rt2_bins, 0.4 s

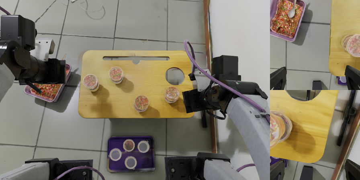R 225 -238 83, 21 6 -98, 17 -99 -2, 75. L 295 234 159, 25 1 -97, 1 -100 -1, 75. Camera 58 -12 717, 31 -2 -95, -3 -100 1

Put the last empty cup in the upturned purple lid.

0 159 88 163 124 128 59 41 128 128 128 128 128 128 41
